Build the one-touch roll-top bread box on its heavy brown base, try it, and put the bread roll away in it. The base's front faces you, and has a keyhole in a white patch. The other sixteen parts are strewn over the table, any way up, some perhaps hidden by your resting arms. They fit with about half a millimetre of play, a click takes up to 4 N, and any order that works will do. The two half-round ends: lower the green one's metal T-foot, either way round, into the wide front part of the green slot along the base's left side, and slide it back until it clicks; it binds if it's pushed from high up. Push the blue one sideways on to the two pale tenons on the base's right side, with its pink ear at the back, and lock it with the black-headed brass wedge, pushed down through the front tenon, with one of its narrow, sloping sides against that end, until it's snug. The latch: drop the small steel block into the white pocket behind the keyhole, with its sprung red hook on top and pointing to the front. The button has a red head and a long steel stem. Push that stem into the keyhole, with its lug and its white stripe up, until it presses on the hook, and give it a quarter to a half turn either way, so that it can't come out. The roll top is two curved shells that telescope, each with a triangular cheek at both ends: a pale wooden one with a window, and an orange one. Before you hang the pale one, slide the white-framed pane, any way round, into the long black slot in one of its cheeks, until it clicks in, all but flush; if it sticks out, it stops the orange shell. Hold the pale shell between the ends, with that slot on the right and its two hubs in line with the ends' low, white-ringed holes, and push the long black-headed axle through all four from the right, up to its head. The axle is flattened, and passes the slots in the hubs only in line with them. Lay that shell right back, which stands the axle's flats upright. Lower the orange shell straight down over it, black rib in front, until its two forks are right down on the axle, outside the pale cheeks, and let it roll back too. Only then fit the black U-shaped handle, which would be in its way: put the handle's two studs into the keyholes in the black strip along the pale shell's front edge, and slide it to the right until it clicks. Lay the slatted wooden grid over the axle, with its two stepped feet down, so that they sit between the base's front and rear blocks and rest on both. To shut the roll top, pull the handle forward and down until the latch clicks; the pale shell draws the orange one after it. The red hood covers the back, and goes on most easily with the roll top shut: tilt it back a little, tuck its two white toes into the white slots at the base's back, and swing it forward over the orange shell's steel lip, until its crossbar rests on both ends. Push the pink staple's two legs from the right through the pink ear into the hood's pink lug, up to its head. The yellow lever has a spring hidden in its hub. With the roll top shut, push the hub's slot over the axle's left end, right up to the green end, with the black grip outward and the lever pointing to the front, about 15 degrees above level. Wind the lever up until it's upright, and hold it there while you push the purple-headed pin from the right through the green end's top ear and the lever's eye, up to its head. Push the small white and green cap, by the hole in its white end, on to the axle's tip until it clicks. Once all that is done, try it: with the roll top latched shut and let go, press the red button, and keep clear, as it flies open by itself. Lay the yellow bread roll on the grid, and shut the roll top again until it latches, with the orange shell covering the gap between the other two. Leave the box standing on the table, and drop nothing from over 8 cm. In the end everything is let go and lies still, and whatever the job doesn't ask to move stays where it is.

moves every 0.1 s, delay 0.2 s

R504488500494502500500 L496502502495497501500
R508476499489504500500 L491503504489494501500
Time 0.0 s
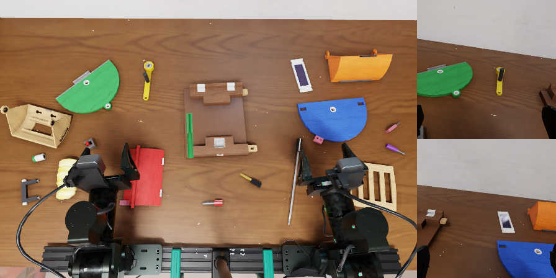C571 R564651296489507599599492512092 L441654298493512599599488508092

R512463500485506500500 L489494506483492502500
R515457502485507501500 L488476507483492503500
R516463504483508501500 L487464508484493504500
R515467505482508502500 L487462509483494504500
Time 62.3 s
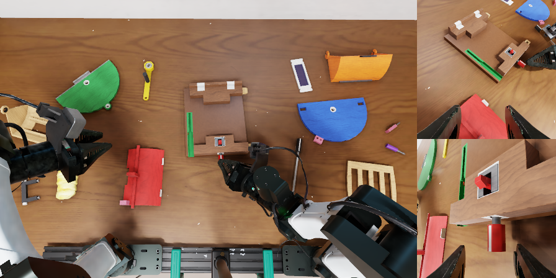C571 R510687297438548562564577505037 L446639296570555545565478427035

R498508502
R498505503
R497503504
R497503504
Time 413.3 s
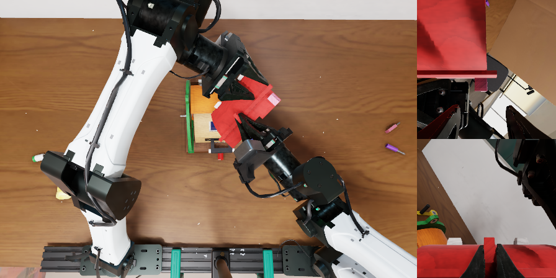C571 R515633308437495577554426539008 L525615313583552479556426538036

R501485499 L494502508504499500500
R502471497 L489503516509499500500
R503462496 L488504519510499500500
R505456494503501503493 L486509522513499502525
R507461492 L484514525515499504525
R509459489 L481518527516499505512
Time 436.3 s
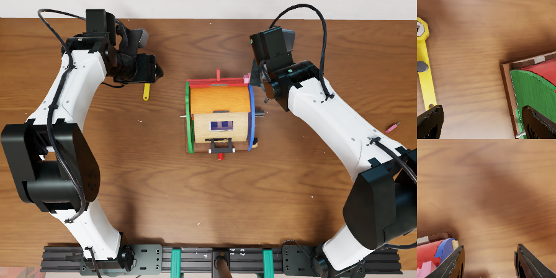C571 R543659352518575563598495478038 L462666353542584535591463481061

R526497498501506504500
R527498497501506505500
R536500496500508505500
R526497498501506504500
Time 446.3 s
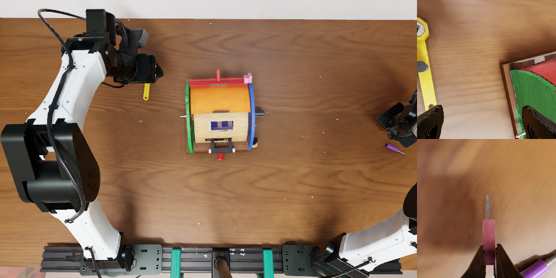C571 R634686321541587527556499417007 L462666353542584535591463481061

hold
hold
hold
R493495506500494499494
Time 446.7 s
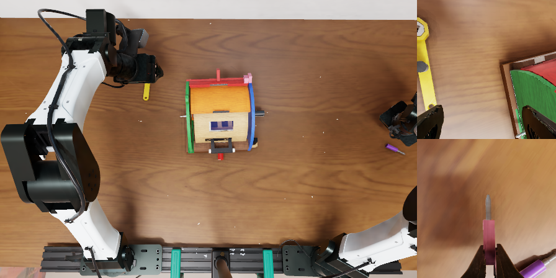C571 R634684321541587528556500417007 L462666353542584535591463481061

R487491512499487499494
R481489518500480498494
R476490523500475498494
R473494524500473498494
R472496524501472497494
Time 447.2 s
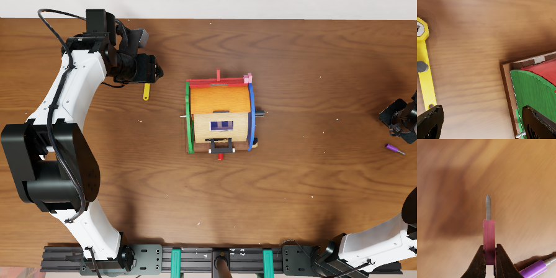C571 R632682324540586531564498424007 L462666353542584535591463481061

R472496524501472497494
R470496521501471497494
R469499519501471496494
R469499519501471496494
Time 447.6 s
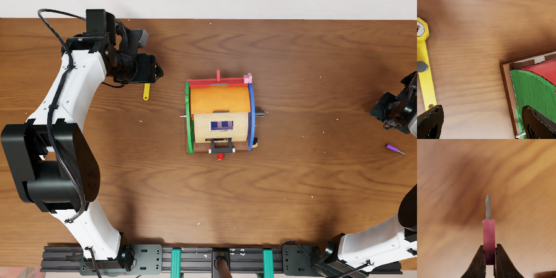C571 R626680330534585540580496440007 L462666353542584535591463481061

R466501516501471496494
R466504514500471496494
R465504512501472495494
R464506510501472495494
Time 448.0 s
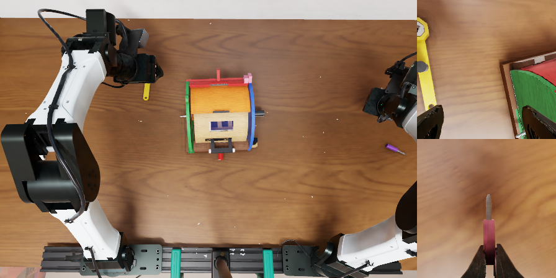C571 R619677337527582550593492463007 L462666353542584535591463481061

R463506508501472495494
R463506507501472495494
R462506507501472494494
R462506506501472494494
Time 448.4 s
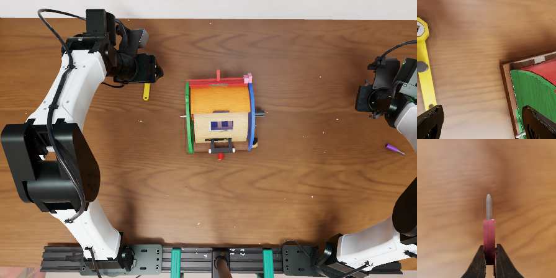C571 R611675342518579559598486488007 L462666353542584535591463481061

R461506505502472494494
R462506504503472494494
R461506503503472493494
R460506502503472493494
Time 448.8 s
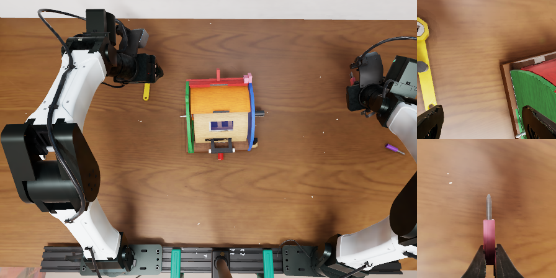C571 R602673347507575566596477516007 L462666353542584535591463481061

R460505501504472493494
R461504500505473493494
R460504499505473493494
R460505498505473493494
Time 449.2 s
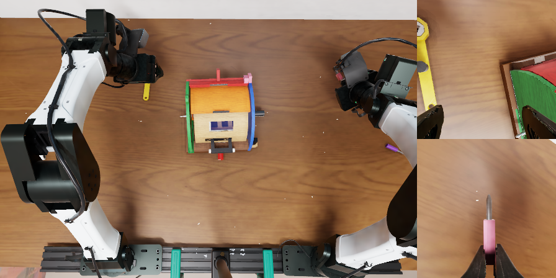C571 R593672350497571571586466537007 L462666353542584535591463481061

R460505497505473492494
R460505496506473492494
R459504495507474492494
R459504494507474492494
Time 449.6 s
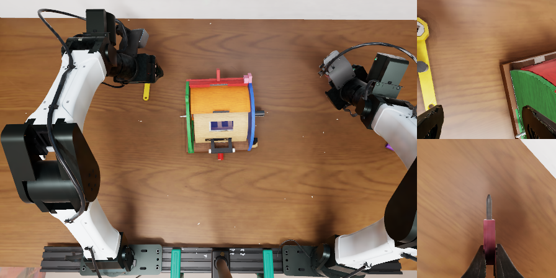C571 R583670352486566574571455554007 L462666353542584535591463481061

R459505492507474492494
R460504492507474492494
R460504490508474492494
R459503490509475492494
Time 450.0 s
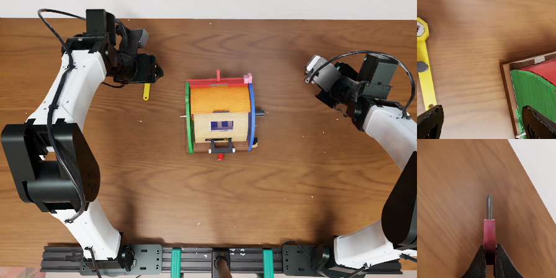C571 R574668354475561575552443564007 L462666353542584535591463481061

R459504488509475492494
R459505487509475492494
R459504486510475492494
R460504486509477493494
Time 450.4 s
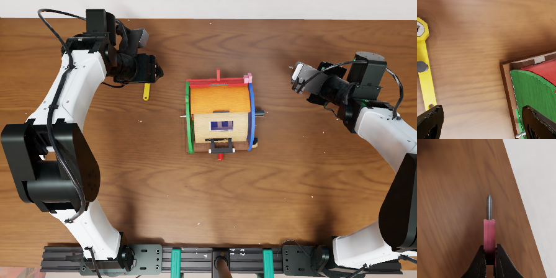C571 R565666354465556575533432566007 L462666353542584535591463481061

R469506486506482495494
R473507486505485496494
R476508487504487497494
R475508486503488498494
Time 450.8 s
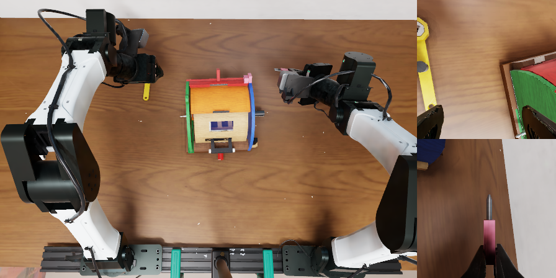C571 R555664353454551573511422561007 L462666353542584535591463481061

R479509487501490499494
R482510487499492500494
R483510489499494501494
R482510489498495501494
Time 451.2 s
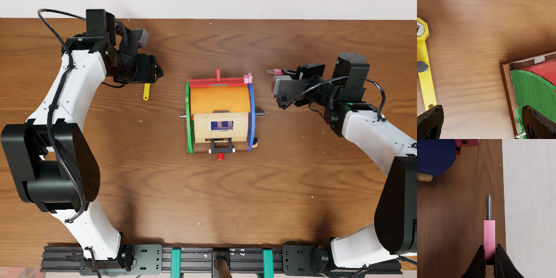C571 R550663352450549572503418557007 L462666353542584535591463481061

R482511489498496501494
R484511489497496501494
R488511490497497501494
R492511490497498501494
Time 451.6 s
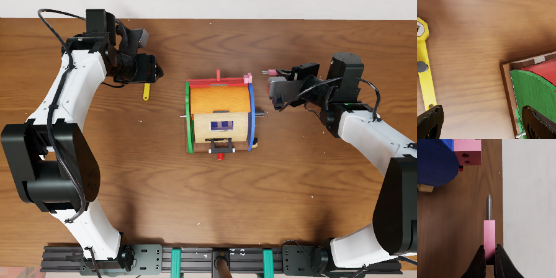C571 R546662352448548571500417556007 L462666353542584535591463481061

R493511491497499501494
R494511491497499501494
R494512491497499501494
R495512491497499501494
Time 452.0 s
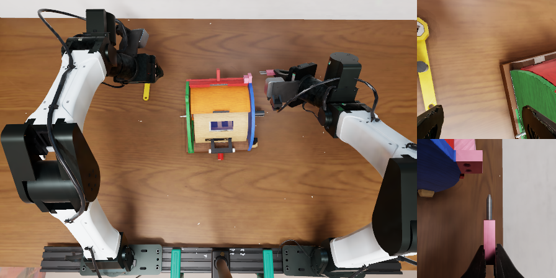C571 R545662352447547570500417556007 L462666353542584535591463481061

R496510493497499501494
R497506496
R498503498
R499502498
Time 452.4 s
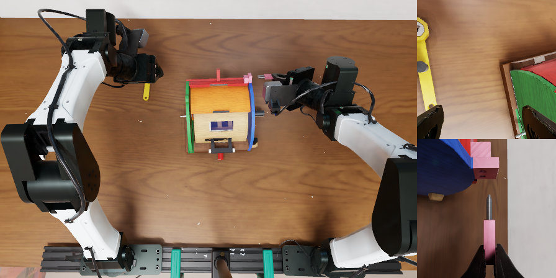C571 R544665350446549569499418557007 L462666353542584535591463481061

hold
hold
hold
hold
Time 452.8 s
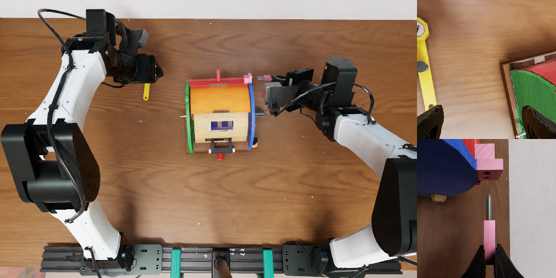C571 R544665349446549569500418558007 L462666353542584535591463481061

R498501500
R496501499
R493501499
R491502499
R491501500
R494502501
R498502501
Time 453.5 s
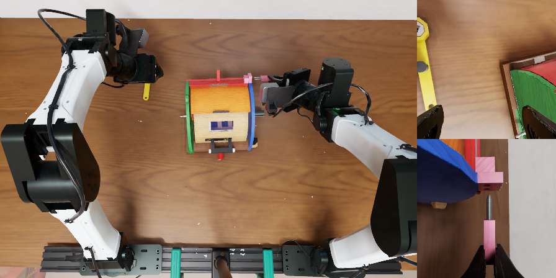C571 R541665349445548568499418557007 L462666353542584535591463481061

R501502501
R501502501
R501502501
R501502501
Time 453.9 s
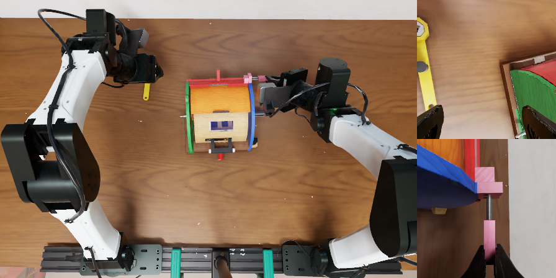C571 R540665349445548568500418558007 L462666353542584535591463481061

R501502501
R501502501
R501502501
hold
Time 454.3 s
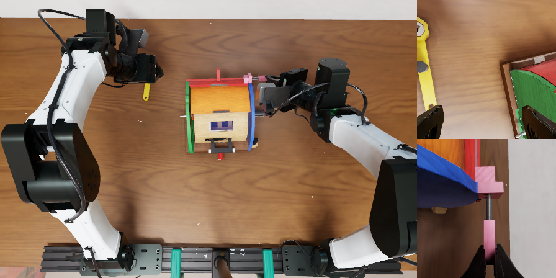C571 R540665349445548568500418558007 L462666353542584535591463481061

hold
hold
hold
R498501500
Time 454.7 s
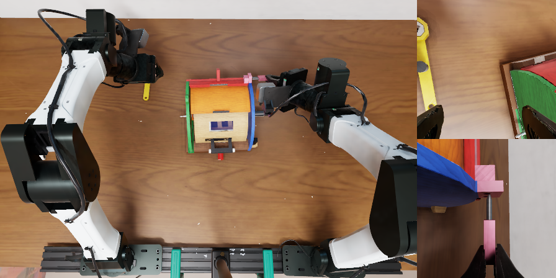C571 R540665349446549569500418558007 L462666353542584535591463481061

R494501500499499500494
R492501500
R490501500
R488501500
R486501499
R486500500
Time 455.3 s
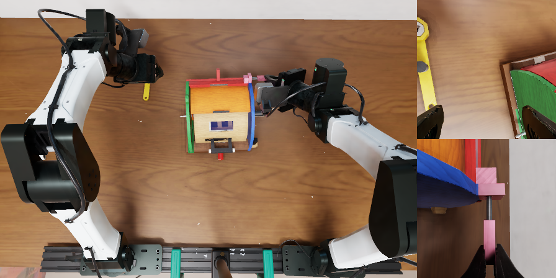C571 R539665349447549569499418558007 L462666353542584535591463481061

R486500500
R490500500
R492500500
R494500501
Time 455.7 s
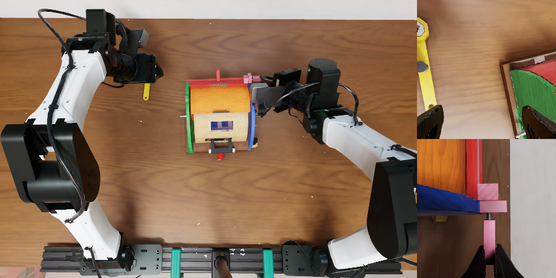C571 R536665349447550569499418558007 L462666353542584535591463481061

R494500501
R494500501
R494500500
R495500500
R496500500
R496500501
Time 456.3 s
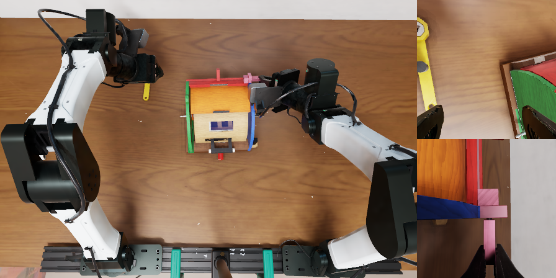C571 R535666349447550569499419558007 L462666353542584535591463481061

R497500500
R497499500
R497499500
R497499500
R497499500
R497499500
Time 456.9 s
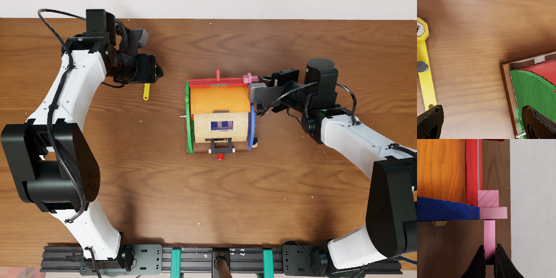C571 R535666349447549569499419558007 L462666353542584535591463481061

R497499500
R498499500
R498499500
R498499500
R498499499
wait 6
R497499500
R496499500
R496499500
R496499500
R496499500
R496499500
R497499500
R497499500
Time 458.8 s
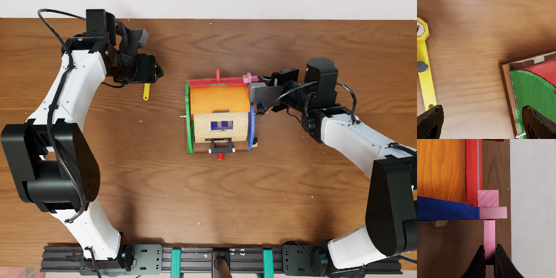C571 R535666349446549568499419558007 L462666353542584535591463481061

R498499499
R498499499
R498499499
R498499499
R498499499
R498499499
R498499499
R498500499
R498500499
hold
R498500499499500501532
R498500499499500501532
R502500501500501500521
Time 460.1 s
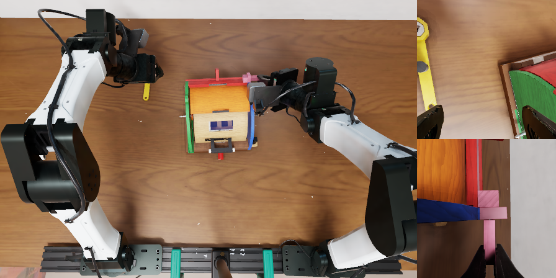C571 R535666350447550569499419558007 L462666353542584535591463481061

R516502505500505498500
R515503505499505498500
R514503504500505498500
R513502504500505498500
R512502504500504498500
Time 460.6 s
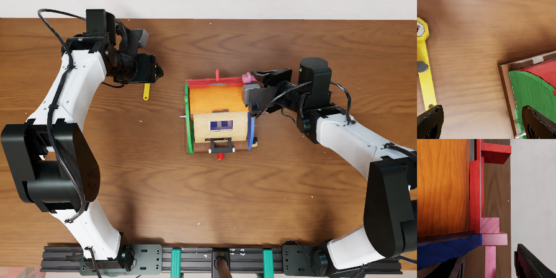C571 R530665348442548566498419558038 L462666353542584535591463481061

R510502504500504498500
R507502503500503498500
R504502502
R503501501
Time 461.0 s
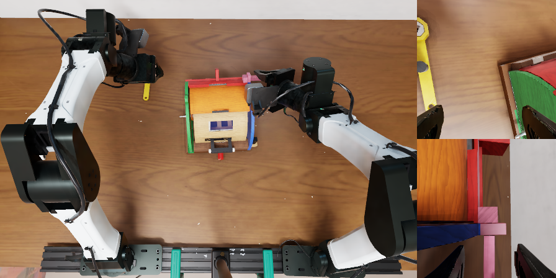C571 R532665349443549566499419558038 L462666353542584535591463481061

R502501501
hold
hold
hold
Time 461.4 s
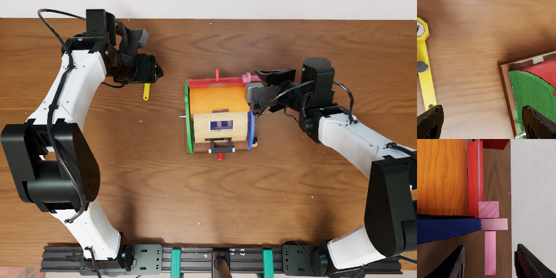C571 R533665349445550567499419559038 L462666353542584535591463481061

hold
R504497495 L495503501503497505500
R508493491 L490506502505494509500
R513486483 L487514501507489514484
R516477476501499500500 L486515501509486517484
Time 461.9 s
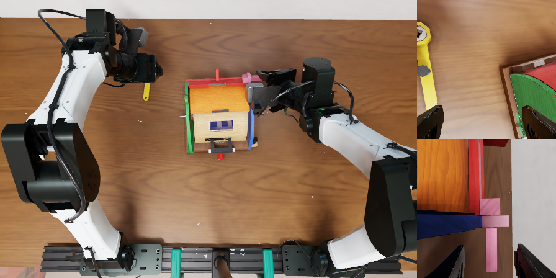C571 R534666349446551567499420559038 L462667354540584537592465481061

R518486475494495500500 L486512502511484518492
R518501479488492500500 L484511502512482518500
R515515486484490502500 L481510500512480517500
R510516495486488504500 L480509498513479516500
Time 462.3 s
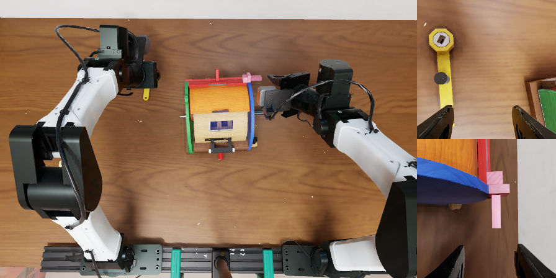C571 R542664342448557563499426567038 L460674357524583551597480488045

R506523496485488506462 L480506498512480514500
R504525494484488508462 L480504498512481512500
R503523494485489510486 L480505503509484509500
R502522495486490512500 L481508506505488506500
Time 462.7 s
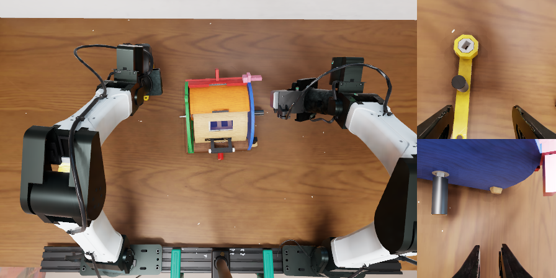C571 R548673338444570544496444583007 L457680358503576565600494502045

R500521495487491514500 L485507504502492504500
R498519495488493515500 L489511500499494504500
R496511498493494513500 L492508498499496503500
R492507499495496512500 L493505499499496503500
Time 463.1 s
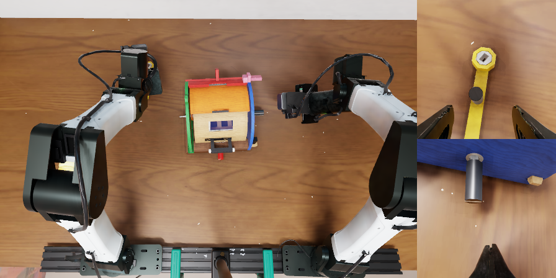C571 R552683335435572524495464593000 L454680361494571570599498511045

R490506499495497512500 L494505499499497502500
R490506498495497511500 L494505499499497502500
R489503499497498509500 L496505499
R487499500499498507500 L497503499
